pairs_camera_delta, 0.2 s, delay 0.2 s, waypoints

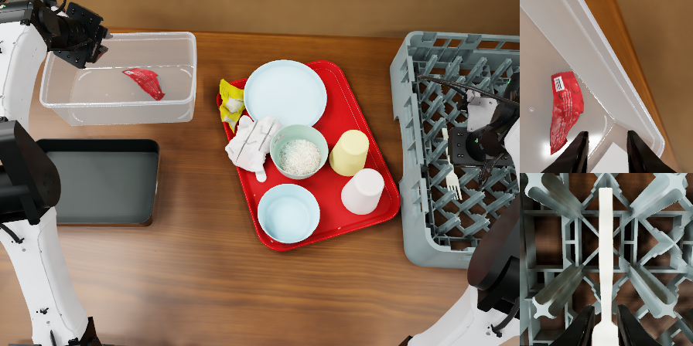R 388 -35 819, 2 13 99, 100 6 -3, 17. L -313 -266 845, 22 -21 95, 46 -84 -29, 25. Camera 817, 0 -41 -91

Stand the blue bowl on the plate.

R: position x=+0 y=-11 z=-26 rotation rx=+0.1 ry=-0.1 rz=-0.1 grip=-1 | L: position x=+0 y=+0 z=+0 rotation rx=-0.2 ry=+0.1 rz=-0.1 grip=-1
